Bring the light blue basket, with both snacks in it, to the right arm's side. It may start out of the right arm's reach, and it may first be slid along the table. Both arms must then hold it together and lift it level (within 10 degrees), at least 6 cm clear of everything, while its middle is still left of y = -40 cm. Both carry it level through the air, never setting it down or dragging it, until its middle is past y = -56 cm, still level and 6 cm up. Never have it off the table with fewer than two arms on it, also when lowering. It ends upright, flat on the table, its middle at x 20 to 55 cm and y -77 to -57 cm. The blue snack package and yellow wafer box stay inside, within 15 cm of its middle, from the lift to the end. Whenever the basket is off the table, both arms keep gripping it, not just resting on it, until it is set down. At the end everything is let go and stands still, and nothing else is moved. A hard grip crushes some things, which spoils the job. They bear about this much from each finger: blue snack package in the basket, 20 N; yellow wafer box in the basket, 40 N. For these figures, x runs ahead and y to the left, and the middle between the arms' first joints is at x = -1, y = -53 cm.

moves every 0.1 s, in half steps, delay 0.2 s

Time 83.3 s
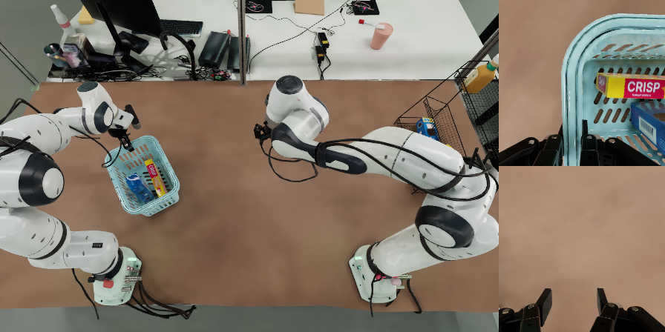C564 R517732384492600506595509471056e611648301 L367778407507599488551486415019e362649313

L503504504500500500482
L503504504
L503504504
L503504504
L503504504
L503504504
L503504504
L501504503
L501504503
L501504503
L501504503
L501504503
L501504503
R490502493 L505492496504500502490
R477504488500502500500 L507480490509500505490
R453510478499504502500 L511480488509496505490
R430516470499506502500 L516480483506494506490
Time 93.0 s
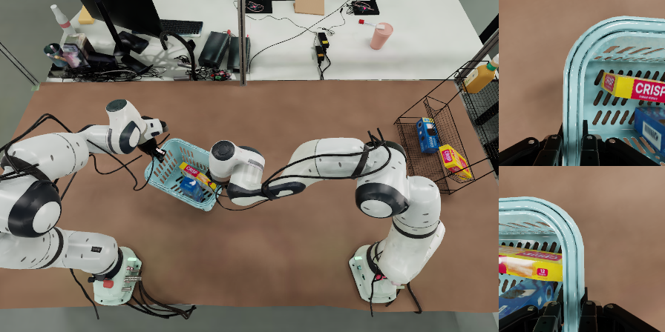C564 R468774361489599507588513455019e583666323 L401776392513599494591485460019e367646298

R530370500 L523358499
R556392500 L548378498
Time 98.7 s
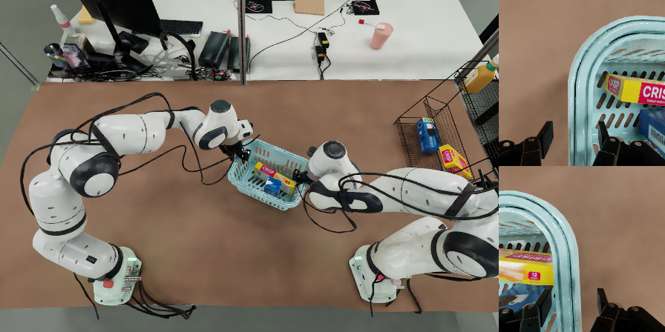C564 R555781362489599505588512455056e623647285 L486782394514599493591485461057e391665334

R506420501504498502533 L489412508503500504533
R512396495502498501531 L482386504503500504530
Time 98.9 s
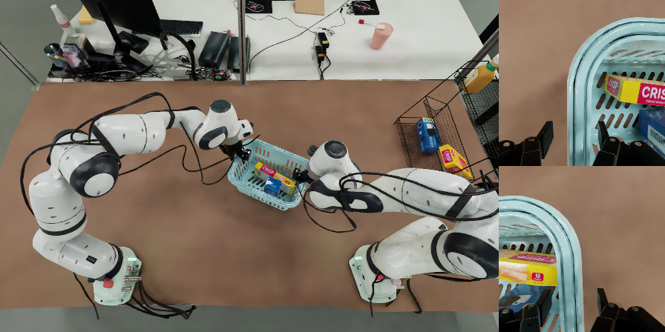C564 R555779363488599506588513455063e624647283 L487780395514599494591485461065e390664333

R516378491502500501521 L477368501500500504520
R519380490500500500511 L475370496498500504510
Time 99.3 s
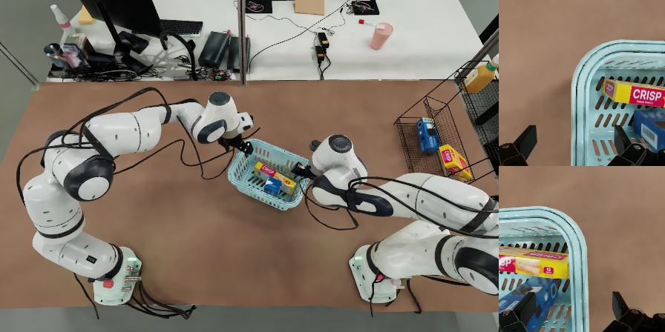C564 R555767363488599506588514455089e629648275 L486768397513599496591486461090e388661329

R517438493 L485430485495502502500
R515462497 L489452483493502501500
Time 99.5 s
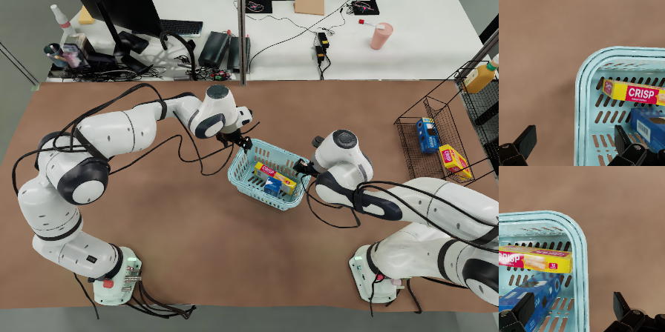C564 R556760362487599507588514455089e632649270 L485761398513599497591487462090e387659327

R513476498 L491466482493504501500
R512482499 L493472483493504501500
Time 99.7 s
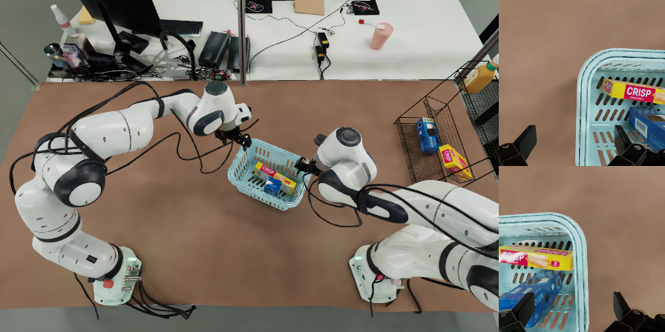C564 R557757362487599507588515455089e633650268 L484759398513599497592487462090e387658326

R512484499 L493472483493504501500
R511484501 L493472483493504501500
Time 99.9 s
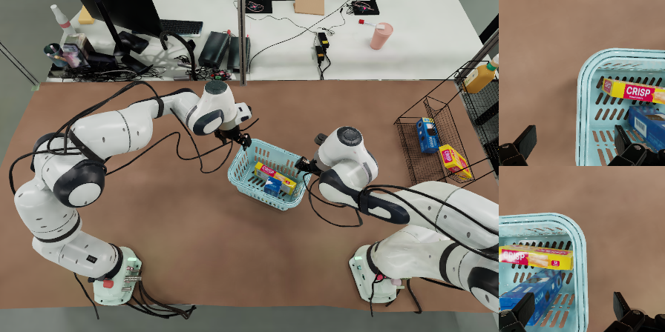C564 R557757362487599507588514455089e633650268 L484759398513599497592487462090e387658326

R508484502 L495472484494504499500
R506488501 L495474488
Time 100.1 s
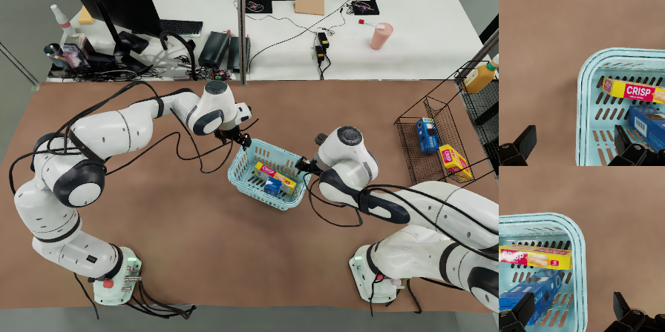C564 R557756362488599506588514455089e634650268 L484758397513599496591487462090e386658326

R504494500 L493480492
L494490494
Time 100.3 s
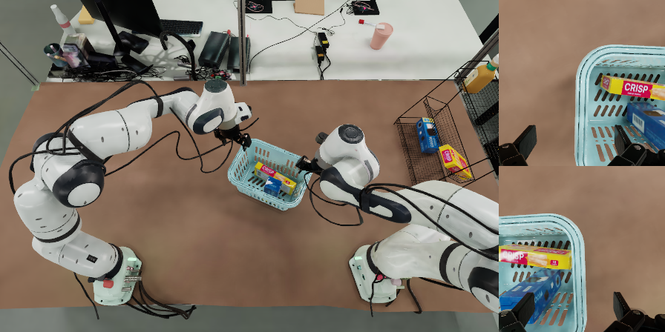C564 R558755362487599506588514455089e634650267 L484756396513599494591486461090e386658325

L497498496
L499504497
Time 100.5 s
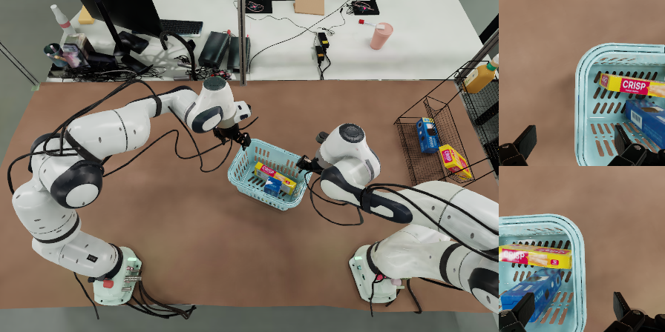C564 R558755362487599506588514455089e634650267 L483755396513599494591486461090e385657325

L500506500
L500506500
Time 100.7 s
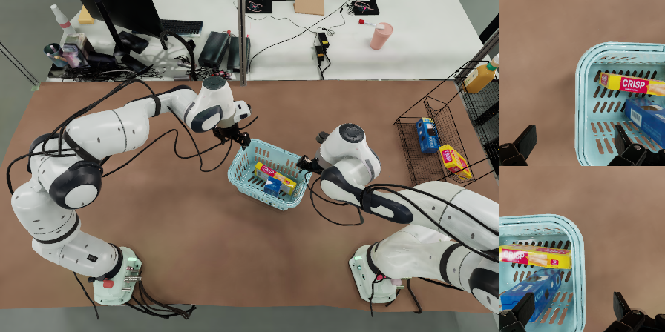C564 R558755362488599506588514455089e634650267 L483755396513599494591486461090e385657325

L500506500
L500506500
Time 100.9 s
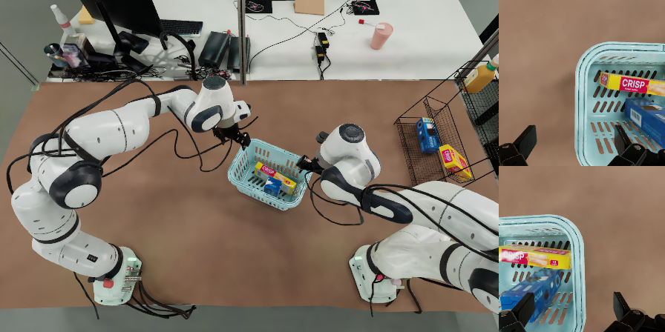C564 R558755362488599506589513456089e634650267 L483755396513599494591486461090e385657325

L500504500
hold
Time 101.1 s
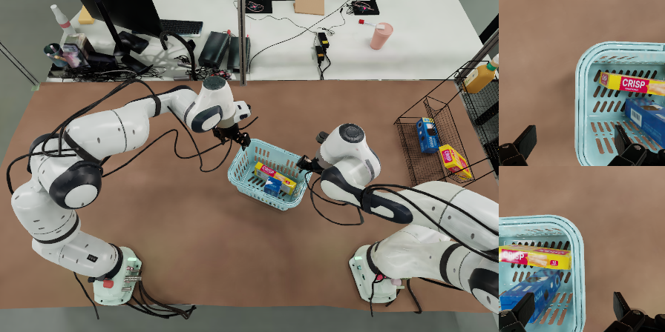C564 R558755362488599506589513456089e634650267 L483755396513599494591486461090e385657325

hold
hold
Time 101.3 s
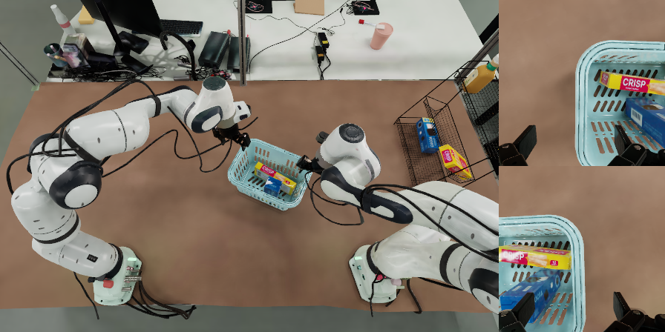C564 R558755362488599506589513456089e634650267 L483755395513599494591486461090e385657325

hold
hold
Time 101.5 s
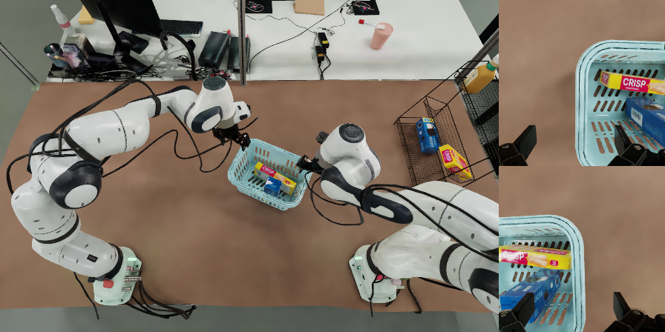C564 R558755362488599506589513456089e634650267 L483755395513599494591486461090e385657325

hold
hold
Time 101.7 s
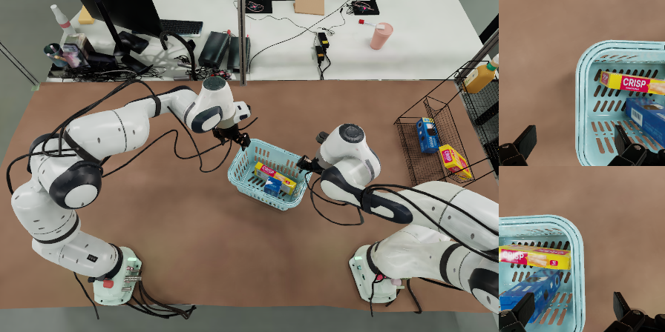C564 R558755362488599506589513456089e634650267 L483755395513599494591486461090e385657325

hold
hold
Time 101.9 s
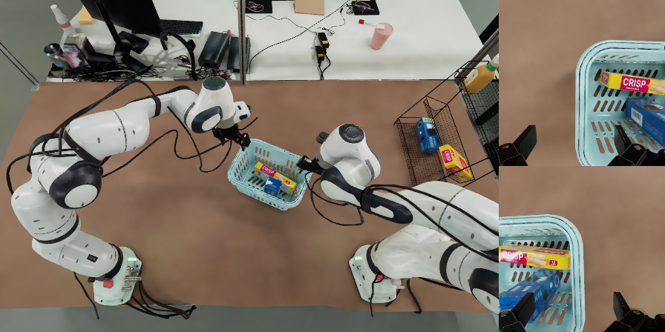C564 R558755362488599506589513455089e634650267 L483755395513599494591486461090e385657325

hold
hold
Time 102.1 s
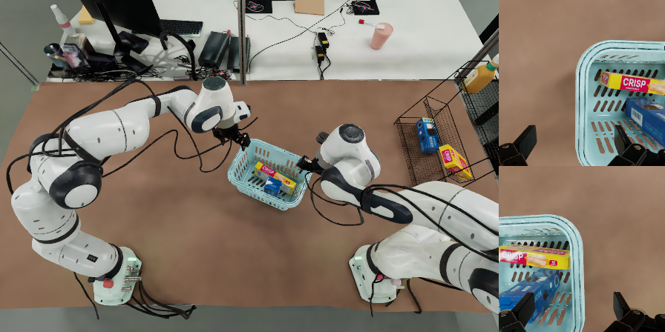C564 R558755362488599506589513455089e634650267 L483755395513599494591486461090e385657325

hold
hold
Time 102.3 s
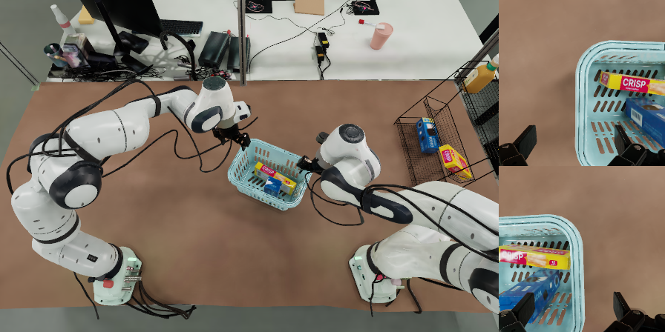C564 R558755362488599506589513455089e634650267 L483755396513599494591486461090e385657325

done
